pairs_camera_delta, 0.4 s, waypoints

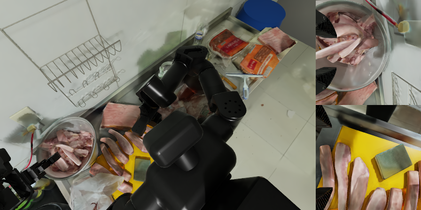R -20 152 880, 6 67 74, -88 -31 35, 103. L -455 230 703, -5 -13 99, 86 -52 -3, 57. Camera 1033, 0 -46 -89

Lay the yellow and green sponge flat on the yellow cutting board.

done
